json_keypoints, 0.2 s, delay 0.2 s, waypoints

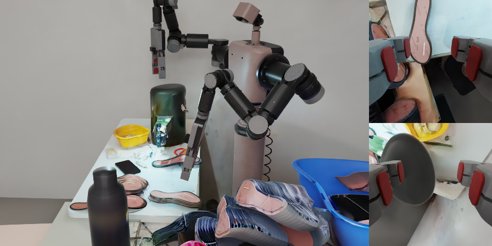R 344 -487 391, 0 0 -100, 0 -100 0, 106. L 445 272 150, 15 -19 -97, -57 -82 7, 84. Camera 945 1617 889, -32 -88 -34, -94 34 0
{"right": {"points": [344.0, -487.1, 510.9, 343.6, -423.7, 391.1, 343.8, -549.7, 390.7]}, "left": {"points": [426.8, 295.0, 265.9, 415.7, 229.5, 153.3, 475.0, 314.2, 145.9]}}

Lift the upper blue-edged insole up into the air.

{"right": {"points": [344.2, -486.5, 511.3, 343.9, -423.1, 391.5, 344.3, -549.1, 391.1]}, "left": {"points": [425.1, 295.7, 264.0, 413.6, 229.3, 151.5, 473.6, 315.9, 143.9]}}
